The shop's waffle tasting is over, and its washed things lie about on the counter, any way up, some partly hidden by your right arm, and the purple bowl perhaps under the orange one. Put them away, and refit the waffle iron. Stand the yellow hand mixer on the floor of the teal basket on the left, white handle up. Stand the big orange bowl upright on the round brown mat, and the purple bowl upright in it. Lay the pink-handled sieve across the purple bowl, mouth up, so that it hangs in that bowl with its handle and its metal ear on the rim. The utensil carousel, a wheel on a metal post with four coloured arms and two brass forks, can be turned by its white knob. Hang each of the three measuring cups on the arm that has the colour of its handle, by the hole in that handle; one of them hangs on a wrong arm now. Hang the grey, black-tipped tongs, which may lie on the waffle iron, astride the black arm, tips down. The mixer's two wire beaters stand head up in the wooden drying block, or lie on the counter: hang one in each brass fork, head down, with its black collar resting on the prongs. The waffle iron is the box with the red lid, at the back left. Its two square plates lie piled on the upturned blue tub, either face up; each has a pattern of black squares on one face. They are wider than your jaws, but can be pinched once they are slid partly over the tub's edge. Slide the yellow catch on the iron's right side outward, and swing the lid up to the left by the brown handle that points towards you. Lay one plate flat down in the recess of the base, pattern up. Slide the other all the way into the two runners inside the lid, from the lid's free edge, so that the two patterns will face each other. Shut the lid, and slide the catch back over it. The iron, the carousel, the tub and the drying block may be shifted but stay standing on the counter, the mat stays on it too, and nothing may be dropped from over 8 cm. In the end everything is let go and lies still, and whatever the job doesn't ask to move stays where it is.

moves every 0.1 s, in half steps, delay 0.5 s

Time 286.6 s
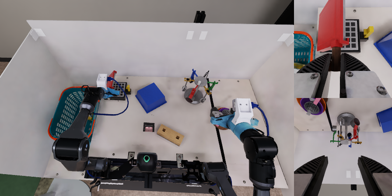C559 R579651324504562578400500505063 L441698375505582556600498493016

L528542498
L526544500
L520544499
L516540499
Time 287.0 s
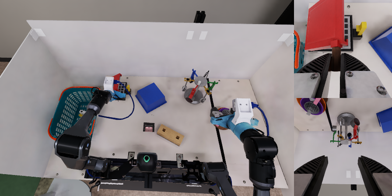C559 R579651324504562578400500505063 L448704375505582556600498493016

L510534501
L506528500
L504526500
L502526500
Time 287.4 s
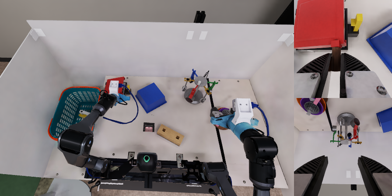C559 R579651324504562578400500505063 L453712375505582557600499493016

L502516500
L500506500
L498504500
L498504500
